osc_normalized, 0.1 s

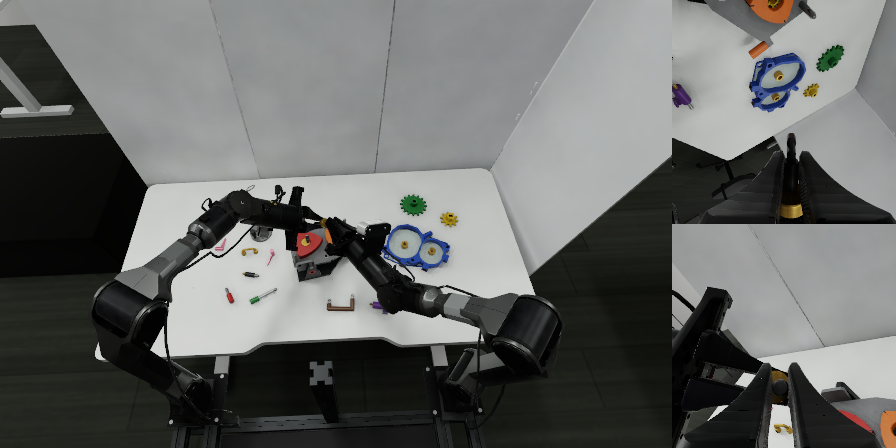R 310 -32 281, 82 57 -2, 47 -70 -53, 10. L 328 5 258, 25 -72 -65, 87 -13 48, 10. Camera -154 -43 970, 56 1 -83, -2 -100 -2

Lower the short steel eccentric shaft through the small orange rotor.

[-0.005, 0.003, 0.000, 0.000, 0.000, 0.000, 1.00, 0.000, 0.000, 0.000, 0.000, 0.000, 0.000, 0.59]
